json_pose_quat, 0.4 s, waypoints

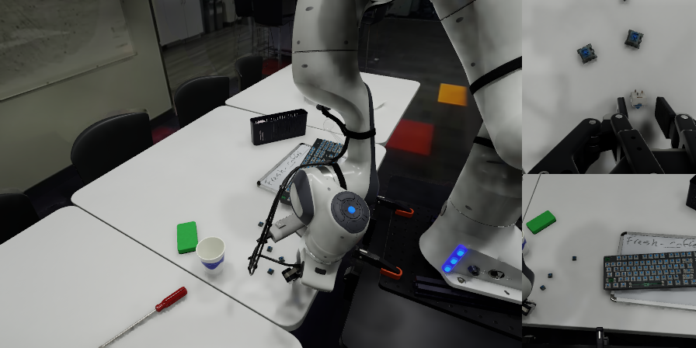R 306 134 21, 30 -17 -94, -48 -88 1, 34. Camera 154 567 689, 41 -68 -60, -87 -50 -2
{"arm": {"position": [0.306, 0.134, 0.021], "rotation": [0.046, 0.955, -0.241, 0.168], "gripper": 0.034}}

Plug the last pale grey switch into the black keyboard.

{"arm": {"position": [0.311, 0.132, 0.020], "rotation": [0.046, 0.954, -0.230, 0.187]}}
